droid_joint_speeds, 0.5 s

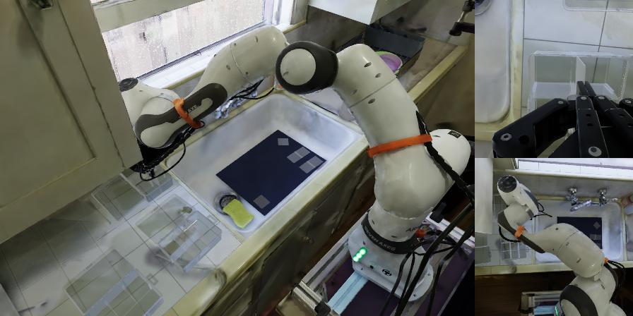R joints -1 55 38 -80 -37 123 37, 640 336 89, -2 2 -100, -13 99 2, 1. Camera -49 565 868, 51 -46 -73, -67 -74 0

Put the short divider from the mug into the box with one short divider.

[0.00, 0.00, 0.00, 0.00, 0.00, 0.00, 0.00, 1.00]
